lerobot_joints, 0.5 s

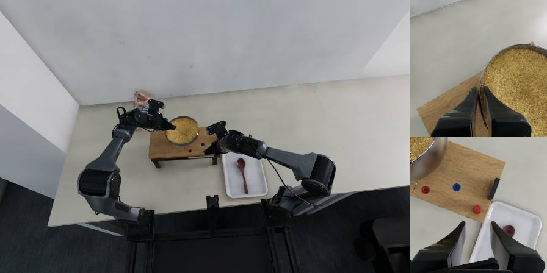R joints 55 79 -61 -20 56 44, 235 -73 215, 42 13 -90, 31 -95 1, 32. L joints -12 87 -69 -26 48 29, 363 144 225, 39 -43 -81, -51 -84 20, 8. Camera -185 5 1000, 52 -2 -86, -9 -100 -3
{"right_j1.pos": 54.9, "right_j2.pos": 78.5, "right_j3.pos": -61.4, "right_j4.pos": -19.7, "right_j5.pos": 56.2, "right_j6.pos": 44.1, "right_grip.pos": 32, "left_j1.pos": -11.6, "left_j2.pos": 87.4, "left_j3.pos": -68.7, "left_j4.pos": -26.1, "left_j5.pos": 47.6, "left_j6.pos": 29.0, "left_grip.pos": 8}

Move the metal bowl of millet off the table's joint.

{"right_j1.pos": 54.7, "right_j2.pos": 79.0, "right_j3.pos": -60.9, "right_j4.pos": -19.8, "right_j5.pos": 55.1, "right_j6.pos": 44.3, "right_grip.pos": 32, "left_j1.pos": -2.1, "left_j2.pos": 82.4, "left_j3.pos": -63.3, "left_j4.pos": -27.3, "left_j5.pos": 48.1, "left_j6.pos": 31.1, "left_grip.pos": 0}
